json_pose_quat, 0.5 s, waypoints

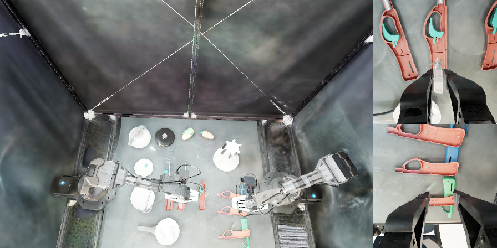R -91 -250 132, 0 0 -100, 1 -100 0, 31. L -51 37 64, -1 0 -100, -7 -100 0, 12. Camera -206 45 1264, 42 -2 -91, 2 -100 3
{"right": {"position": [-0.091, -0.250, 0.132], "rotation": [0.002, -1.000, -0.004, 0.002], "gripper": 0.031}, "left": {"position": [-0.051, 0.037, 0.064], "rotation": [0.001, 0.999, -0.033, -0.004], "gripper": 0.012}}

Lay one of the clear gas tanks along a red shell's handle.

{"left": {"position": [-0.048, 0.034, 0.059], "rotation": [0.001, 0.999, -0.032, -0.003], "gripper": 0.000}}
